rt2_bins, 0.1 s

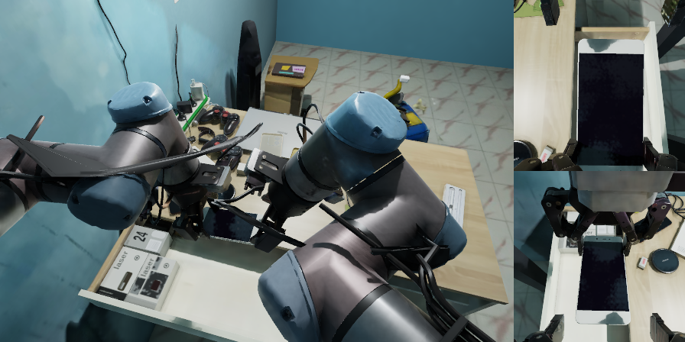R 411 59 278, 1 39 -92, 100 -1 1, 88. L 411 173 224, 0 -20 -98, -100 3 0, 68. Camera 151 7 762, 61 15 -78, 24 -97 1

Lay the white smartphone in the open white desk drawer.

0 128 128 128 128 128 128 0 128 128 128 128 128 128 105
